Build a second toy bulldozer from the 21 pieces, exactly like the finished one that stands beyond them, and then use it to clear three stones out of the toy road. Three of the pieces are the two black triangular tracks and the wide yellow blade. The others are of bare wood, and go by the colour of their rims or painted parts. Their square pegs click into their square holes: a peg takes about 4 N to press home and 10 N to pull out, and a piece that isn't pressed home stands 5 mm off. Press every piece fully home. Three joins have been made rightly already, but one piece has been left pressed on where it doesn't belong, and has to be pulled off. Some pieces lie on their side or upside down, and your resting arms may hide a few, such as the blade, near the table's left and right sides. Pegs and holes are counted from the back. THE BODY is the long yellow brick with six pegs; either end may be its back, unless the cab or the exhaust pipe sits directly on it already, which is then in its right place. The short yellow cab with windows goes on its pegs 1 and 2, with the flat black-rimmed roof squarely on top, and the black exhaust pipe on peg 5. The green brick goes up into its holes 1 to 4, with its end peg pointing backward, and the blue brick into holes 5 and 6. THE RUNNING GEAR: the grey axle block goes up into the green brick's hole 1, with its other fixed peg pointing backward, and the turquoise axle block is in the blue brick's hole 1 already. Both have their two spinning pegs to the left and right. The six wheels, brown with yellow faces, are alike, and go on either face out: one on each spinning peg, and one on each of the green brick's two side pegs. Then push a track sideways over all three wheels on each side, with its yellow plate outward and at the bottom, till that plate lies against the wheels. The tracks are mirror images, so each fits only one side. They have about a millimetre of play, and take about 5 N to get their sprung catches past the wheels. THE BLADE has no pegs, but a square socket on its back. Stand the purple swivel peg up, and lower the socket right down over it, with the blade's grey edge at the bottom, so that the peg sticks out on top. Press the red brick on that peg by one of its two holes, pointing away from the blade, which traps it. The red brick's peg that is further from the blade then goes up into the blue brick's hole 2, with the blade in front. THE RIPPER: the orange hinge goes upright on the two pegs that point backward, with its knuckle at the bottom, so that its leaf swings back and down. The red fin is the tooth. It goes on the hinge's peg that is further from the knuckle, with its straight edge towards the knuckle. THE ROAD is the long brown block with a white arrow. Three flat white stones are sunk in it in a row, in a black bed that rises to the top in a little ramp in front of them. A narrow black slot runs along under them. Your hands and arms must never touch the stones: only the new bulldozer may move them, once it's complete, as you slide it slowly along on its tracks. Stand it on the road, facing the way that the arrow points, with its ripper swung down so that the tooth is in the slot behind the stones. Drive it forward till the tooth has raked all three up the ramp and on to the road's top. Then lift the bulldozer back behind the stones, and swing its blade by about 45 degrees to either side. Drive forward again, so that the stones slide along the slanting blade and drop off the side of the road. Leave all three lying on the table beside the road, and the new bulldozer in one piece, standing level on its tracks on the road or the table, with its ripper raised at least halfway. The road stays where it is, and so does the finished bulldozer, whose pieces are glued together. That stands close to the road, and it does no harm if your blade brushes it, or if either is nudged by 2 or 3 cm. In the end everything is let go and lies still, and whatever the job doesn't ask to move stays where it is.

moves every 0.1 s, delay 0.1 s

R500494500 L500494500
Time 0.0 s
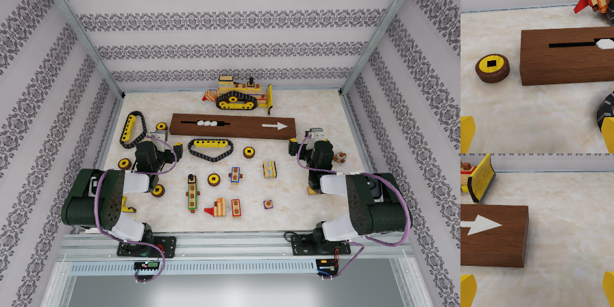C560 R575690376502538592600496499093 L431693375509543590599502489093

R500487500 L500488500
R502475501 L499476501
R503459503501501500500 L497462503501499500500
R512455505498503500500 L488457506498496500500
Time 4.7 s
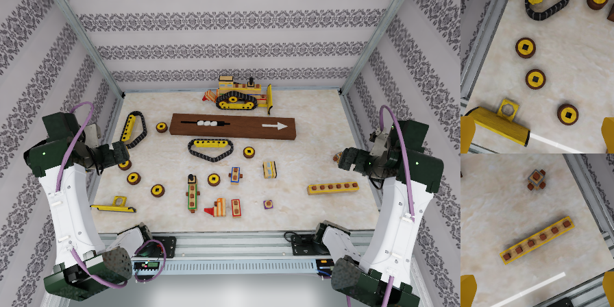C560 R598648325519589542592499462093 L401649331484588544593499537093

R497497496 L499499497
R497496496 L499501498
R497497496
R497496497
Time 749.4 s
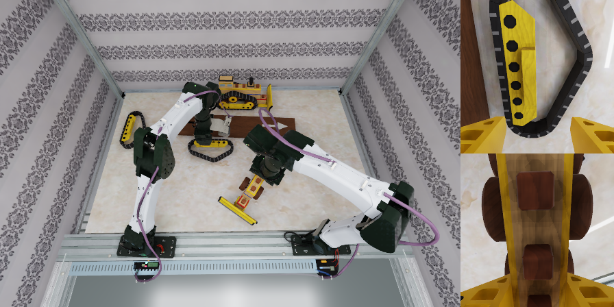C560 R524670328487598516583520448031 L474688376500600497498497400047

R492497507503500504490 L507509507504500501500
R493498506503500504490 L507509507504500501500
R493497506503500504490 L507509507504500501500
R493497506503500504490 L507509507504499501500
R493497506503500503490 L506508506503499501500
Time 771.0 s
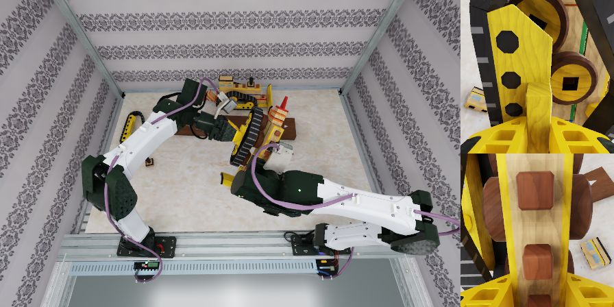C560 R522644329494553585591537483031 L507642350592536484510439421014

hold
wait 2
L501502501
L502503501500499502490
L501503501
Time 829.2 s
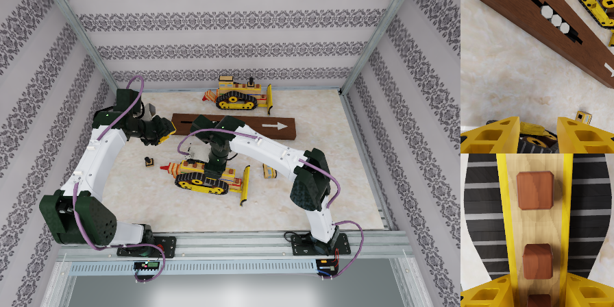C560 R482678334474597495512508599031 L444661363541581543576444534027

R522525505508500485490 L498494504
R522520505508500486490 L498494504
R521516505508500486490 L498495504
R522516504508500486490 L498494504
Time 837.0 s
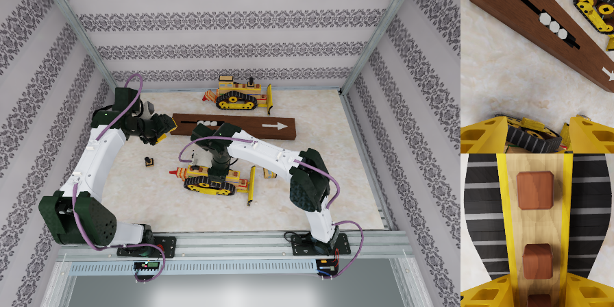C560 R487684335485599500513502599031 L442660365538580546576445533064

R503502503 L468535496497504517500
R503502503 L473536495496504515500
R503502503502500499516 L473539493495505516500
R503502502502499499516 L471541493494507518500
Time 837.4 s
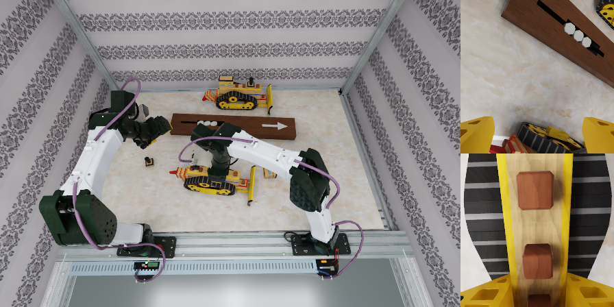C560 R487684335486599501513501599031 L434665364527585545583456533065

R502501502502499499514 L473539493494506516500
R503501501 L470541491493507517500
R504501500 L468543489492508518500
R504501500 L473539489492507515500
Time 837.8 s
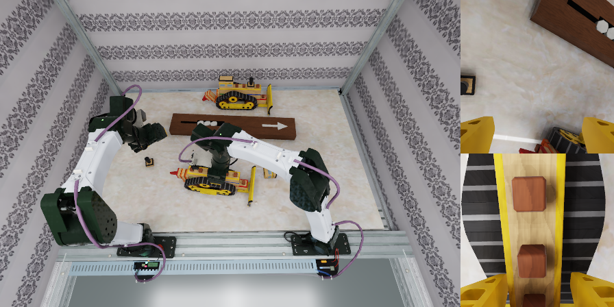C560 R487684335485599501512501599046 L425672362516590541590470531065

R504495500 L471541487490508516500
R505489500 L470541484489509517500
R505488500 L474538485490508515500
R505481500 L474541484489508514500
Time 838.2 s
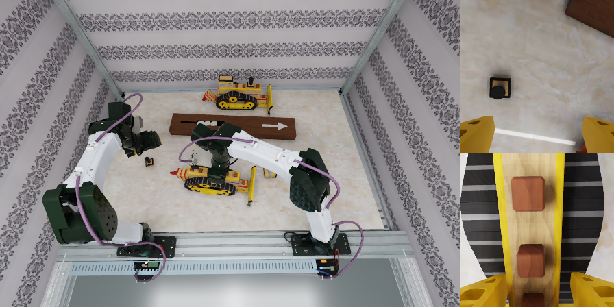C560 R486683336485599502512500599046 L417680358505594535595485528065

R507479499 L476542485489508513500
R508479498 L478540486489507511500
R508482497 L485539491491506508500
R509485496 L492536496494505505500
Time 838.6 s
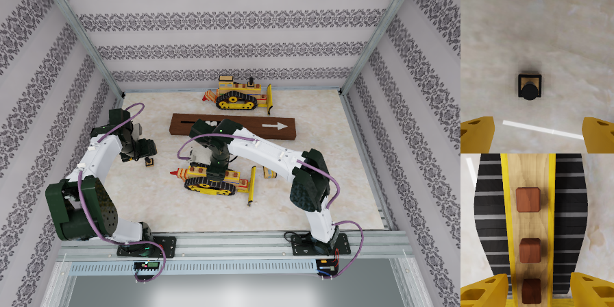C560 R486679336484599503512499599046 L411687356497596529597496524065

R508486496 L496535498495503503500
R508488497 L497533498495502502500
R507490498 L498526497495502501500
R508489498 L499521495496502501500
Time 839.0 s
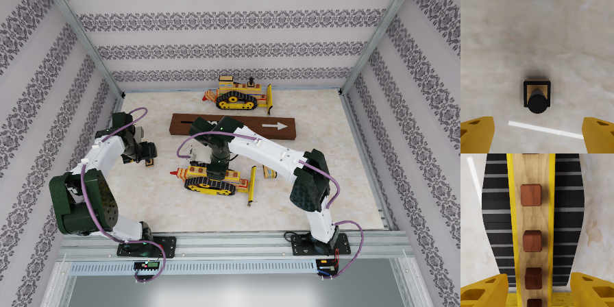C560 R486677335484599502512500599046 L410692358495596528597498523065

R507487497 L499518493495502501500
R507487497 L500518491495502501500
R507486497 L500518490494502501500
R508487498 L500518490494502501500
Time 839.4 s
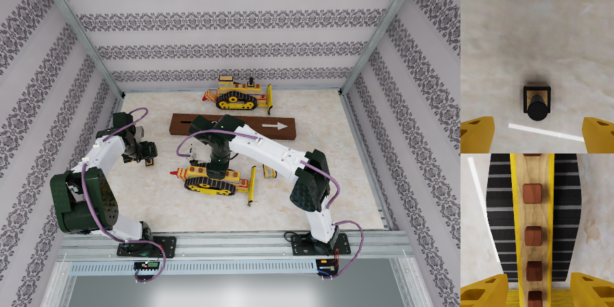C560 R487674335484599503511499599046 L410693358495595530597498523065

R508487498 L500518490494502501500
R507491498 L500518490494502500500
R507495497499500497500 L500518490494502500500
R507497497498500497500 L500518489494502500500
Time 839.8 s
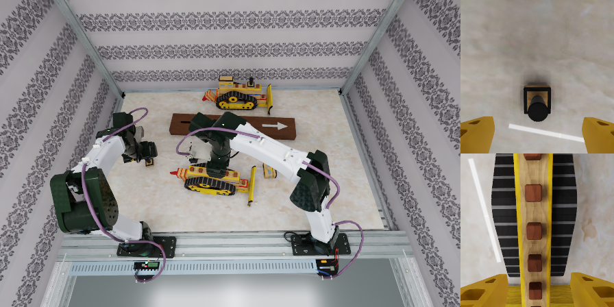C560 R487671335483599503511499599046 L410692358495595530597498523065

R507498498 L500518489494502500500
R506497498 L500518489494502500500
R505498499 L500518489494502500500
R505498499 L501518490494502500500
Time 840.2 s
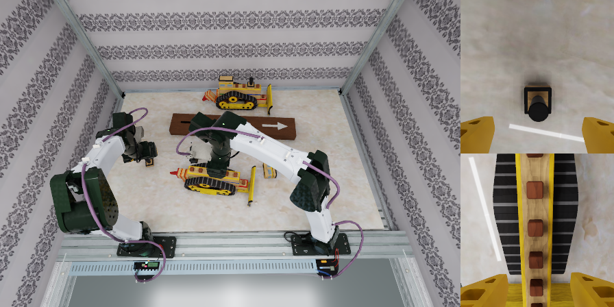C560 R487671335484599503511499599046 L410693358495595530597498522065

R505499499 L501518489494501500500
R506500498 L501518489494501500500
R505501499 L501518489494501500500
R505501499 L501518490494501500500
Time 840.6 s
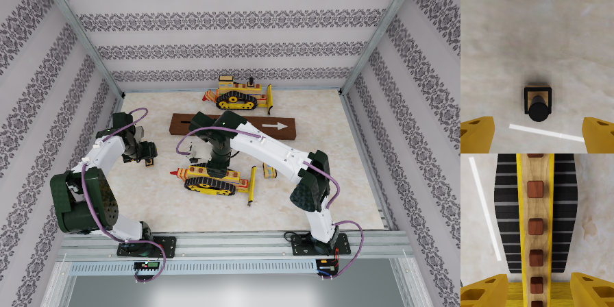C560 R487670335484599502511499599046 L410693358495595530597498522065

R504501500 L501517490494501500500
R504501500 L500515491494501500500
R504501500 L500512493495501500500
R503501500 L500512493496501500500
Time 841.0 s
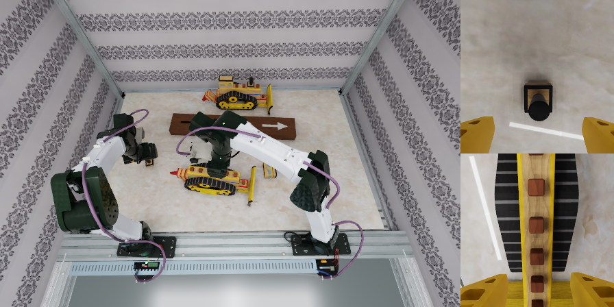C560 R488670335484599502511499599046 L410694358495596528597498523065

R503501500 L500512493496501500500
R503501500 L500512493496501500500
R503501500 L500511493496501500500
R503501500 L500511493496501500500
R503502500 L500510494496501501500
R503503500 L500508495497501501500
R503503500 L500508495497501501500
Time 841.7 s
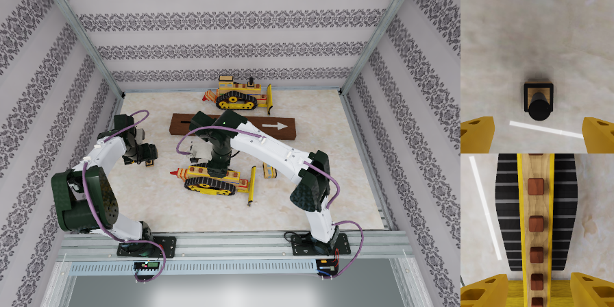C560 R488670335484599502511500599046 L410695357495596527597498522065

R503503500 L500508495497501500500
R503503500 L500508495497501500500
R502503499 L501508495497501500500
R501503499 L501508495497501500500
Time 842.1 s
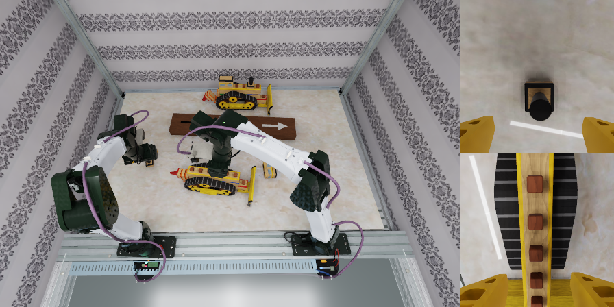C560 R488670335485599502511500599046 L410695357495596527597499522065

R500503499 L504519495495501500500
R500503500 L507529495494500500500
R500503500 L507529495494500501500
R500503500 L505528497496500501500
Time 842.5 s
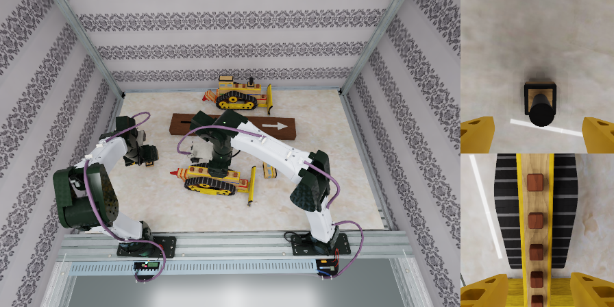C560 R489670335485599502511500599046 L410701356495597523597499523065

R500503500 L504523502
R500503500 L503520503
R500503500 L503520502
R500503500 L503518502
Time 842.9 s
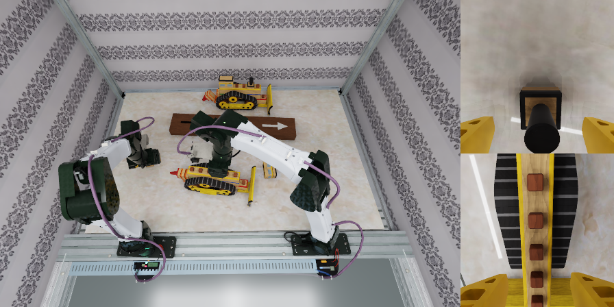C560 R489670335485599502511500599046 L410706357495597523597500523065

R500503500 L503517502
R500503500 L503516500
R500503500 L503513499
R500502500 L504510497
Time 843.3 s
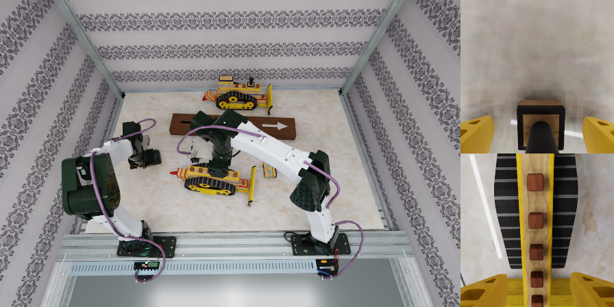C560 R489670335485599502511500599046 L409709358494597524597500523065

R500502500 L504508496
R500502500 L502505497498499500500
R499502500 L499502499499499500500
R499502500 L499502499
